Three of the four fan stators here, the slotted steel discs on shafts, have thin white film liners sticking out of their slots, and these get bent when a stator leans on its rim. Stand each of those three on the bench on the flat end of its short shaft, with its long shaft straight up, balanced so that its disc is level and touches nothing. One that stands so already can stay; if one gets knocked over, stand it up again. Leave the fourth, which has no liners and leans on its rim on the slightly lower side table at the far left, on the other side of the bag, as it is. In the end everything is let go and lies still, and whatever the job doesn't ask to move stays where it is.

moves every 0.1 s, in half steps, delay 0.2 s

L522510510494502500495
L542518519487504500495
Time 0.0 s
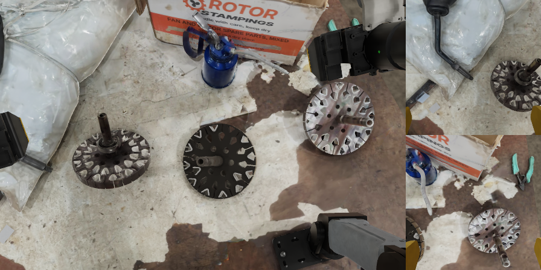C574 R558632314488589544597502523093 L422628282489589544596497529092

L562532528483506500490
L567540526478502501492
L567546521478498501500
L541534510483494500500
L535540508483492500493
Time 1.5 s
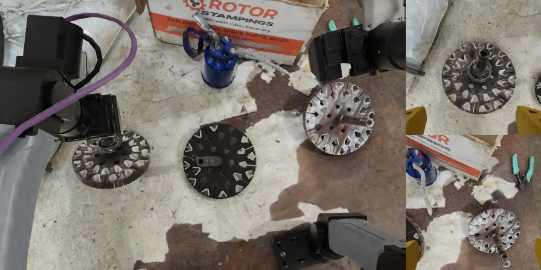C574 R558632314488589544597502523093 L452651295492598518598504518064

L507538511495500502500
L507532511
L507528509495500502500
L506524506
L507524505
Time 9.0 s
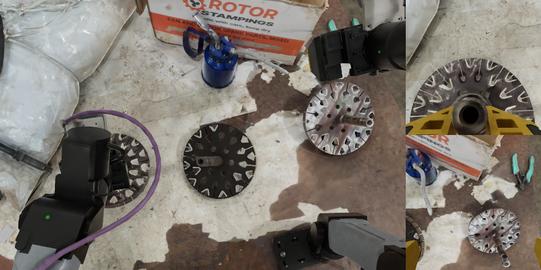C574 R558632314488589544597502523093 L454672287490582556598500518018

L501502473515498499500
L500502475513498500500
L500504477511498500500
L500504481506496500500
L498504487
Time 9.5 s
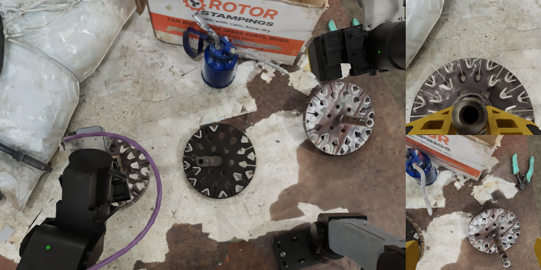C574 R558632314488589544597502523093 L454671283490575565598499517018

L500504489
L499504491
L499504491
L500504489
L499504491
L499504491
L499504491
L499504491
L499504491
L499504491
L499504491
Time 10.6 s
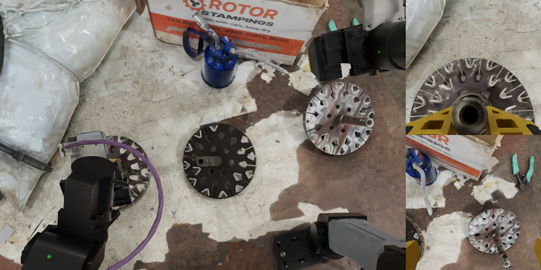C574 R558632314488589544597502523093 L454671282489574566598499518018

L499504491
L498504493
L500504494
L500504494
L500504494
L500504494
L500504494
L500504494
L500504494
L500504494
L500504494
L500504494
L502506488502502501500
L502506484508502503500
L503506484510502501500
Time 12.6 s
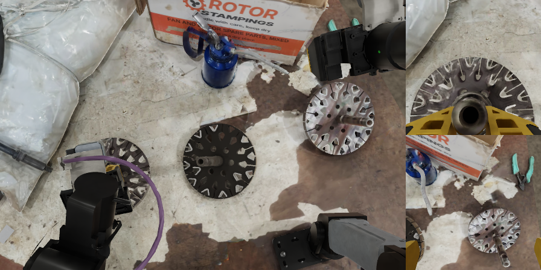C574 R558632314488589544597502523093 L454671280488570571598497519018

L501508498
L501508498
L501508498
L501508498
L501508498
L501506498
L501506498497500501532
L500504500497500501532
L502494505502500501519
L505476517510500497500
L505472521512500496500
L507470524514500496500
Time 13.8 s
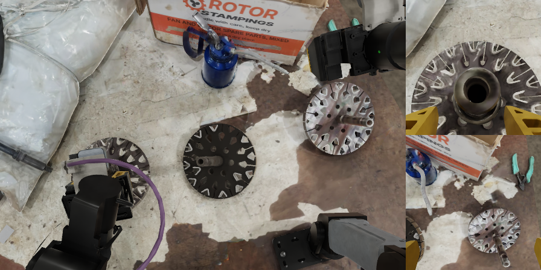C574 R558632314488589544597502523093 L454675277487574566598500519049

L508438507514500496505
L512404491514500496505
L512372479516500497508
L506348477520496497506
L495386483518492498500
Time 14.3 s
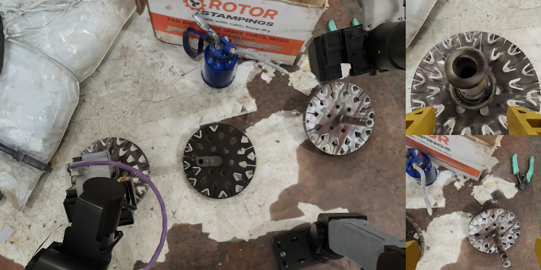C574 R558632314488589544597502523093 L457670273490576564599500515056

L487430493513488500500
L484462503510488501500
L490460511513490498500
L495454520518494498500
L498452523520494497500
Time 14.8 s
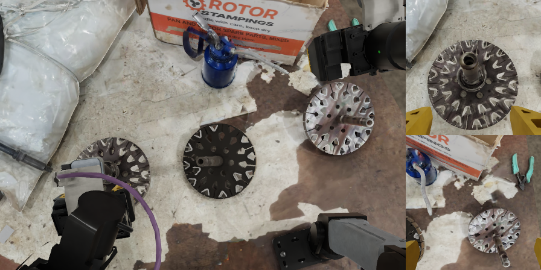C574 R558632314488589544597502523093 L456661268489576564599500516059

L498450525520494497500
L498450525520494497500
L500450523520494497500
L500450523520494497500
L500450525520494497500
L500450525520496497500
L500450525520496497500
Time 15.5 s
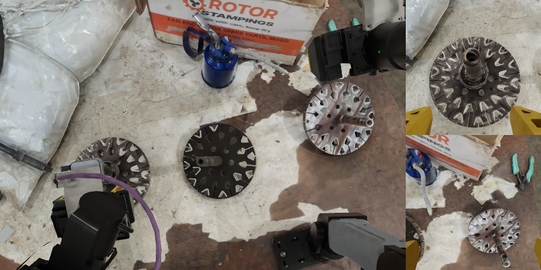C574 R558632314488589544597502523093 L456662268489576564599501516059

L500450525520496497500
L500450525520496497500
L500450525520496497500
L500454523518496496500
L500458523518496498500
L503458522518496498500
L503458522518498498500
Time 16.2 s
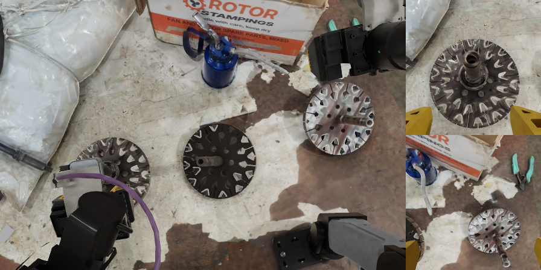C574 R558632314488589544597502523093 L456661268489576565599500517059

L500458523518496496500
L503460522517496495500
L503460522517498495500
L503458522517498495500
L503460522517498495500
L524460523512504491500
L544460526505508487500
L570460529498514480500
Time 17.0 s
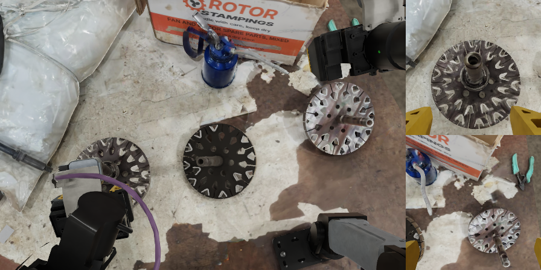C574 R558632314488589544597502523093 L456660269488575565599501517059

L591464526490518475500
L593468520488518474500
L596468517487518472500
L599472514487518472500
L599472514485518471500
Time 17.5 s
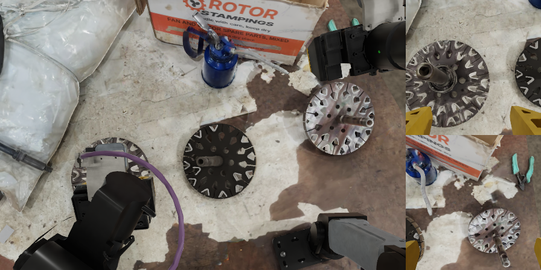C574 R558632314488589544597502523093 L470658272501582557600495507059

L600476516483518469500
L596480517483518469500
L590484517485518471500
L571480515492514474500
L563482520498512476500
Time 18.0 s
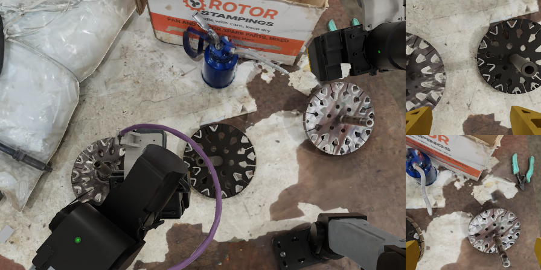C574 R558632314488589544597502523093 L485660274515590542599484498059

L555484524502510477500
L556486528504510478500
L553484531505508480500
L548482532507508481500
L544482530507508481500
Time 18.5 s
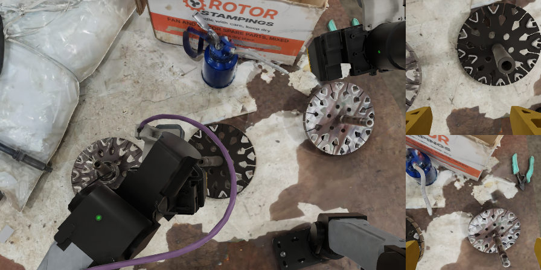C574 R558632314488589544597502523093 L491663274522591534598478495059

L544482532509506482500
L542482532508508484500
L540484531508508484500
L534480529509506486500
L531476526511506487500
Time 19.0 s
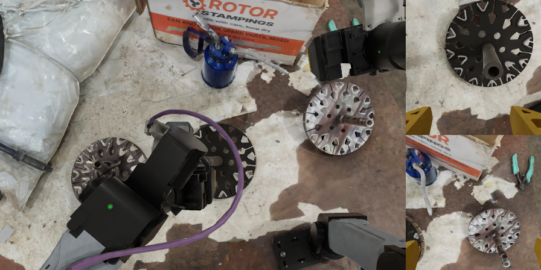C574 R558632314488589544597502523093 L494665275526592530597475494059

L527476525511506487500
L527476526511504487500
L525476526512504489500
L525476526512504489500
L523476525512504489500
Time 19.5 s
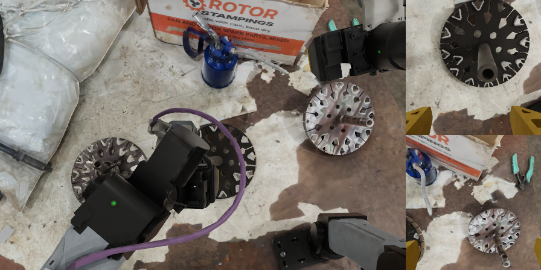C574 R558632314488589544597502523093 L495665275527591530596474494059

L522476527512504489500
L523476525512504489500
L523476525512504489500
L523476525510504489500
L521478524510504489500
L523478525510504491500
L524478523512504491500
L523476525512504491500
L521476524512504489500
L520476526512504489500
L521476524512504489500
L521476524512504489500
L521476524512504491500
L521476524512504489500
L521476524512504489500
L521476524512504489500
L522476523512504491500
L522476523512504491500
L520478522510504491500
L518478521510504491500
L518478521509504493500
L519480519509504493500
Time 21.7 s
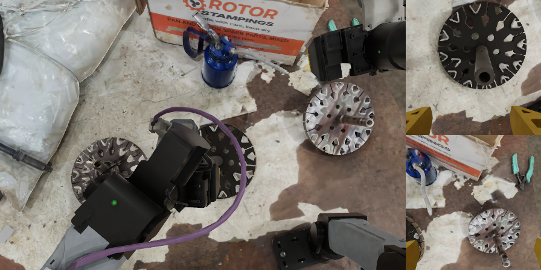C574 R558632314488589544597502523093 L496665276528591531596473493059

L517480519509504493500
L529496531512504491500
L539510541512506489500
L543520547513506488500
L538526543510506489500
L534518535510506489500
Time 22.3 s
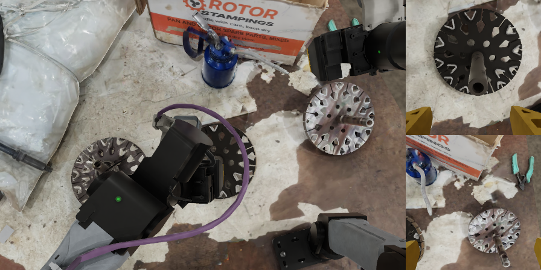C574 R558632314488589544597502523093 L498666279530590533595471492059

L531512532510504491500
L526510528510504491500
L523512525509504493500
L522514523506504494500
L522512523506504496500
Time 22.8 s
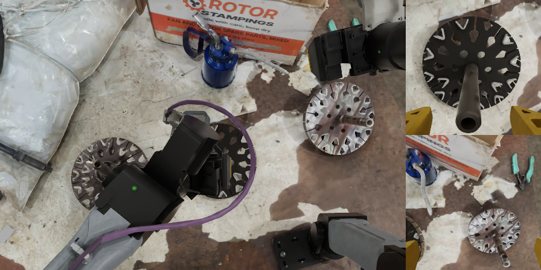C574 R558632314488589544597502523093 L501671282532588534595469490059

L522512523506504496500
L519510519506504496500
L516506516506502496500
L514502514506502496500
L512500513506502496500
